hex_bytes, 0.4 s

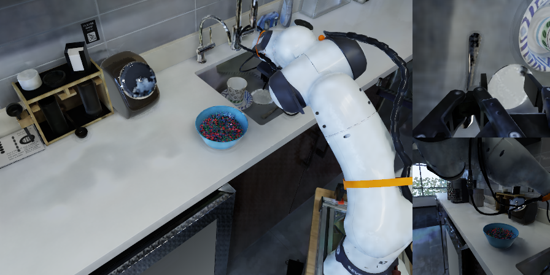R 265 900 1107, -18 97 17, -73 -24 63, 48. Camera 1022, 0 73 68, 100 0 0

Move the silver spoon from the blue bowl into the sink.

8F98934888047FC80200A
